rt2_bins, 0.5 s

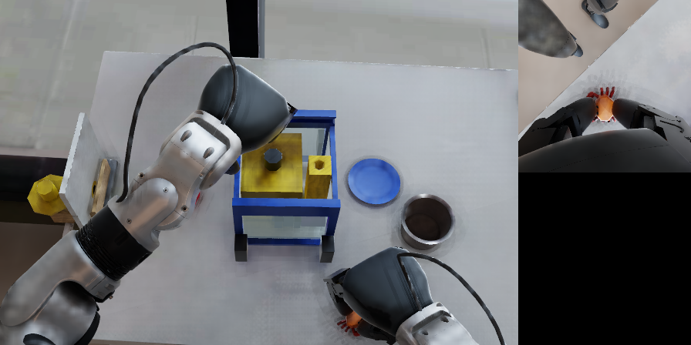R 224 -107 28, -5 16 -99, 72 69 8, 15, tips -14 75 126, -15 97 121, -50 42 51. L 372 21 168, 23 9 -97, 65 -75 9, 38, tips -4 52 122, -1 101 125, 41 35 57. Camera 6 4 773, 49 1 -87, 1 -100 -1

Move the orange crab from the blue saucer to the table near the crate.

0 128 128 127 128 128 128 243 128 128 128 128 128 128 128 128 128 131 116 128 124 138 136 142 128 128 128 128 129 128 128 128 128
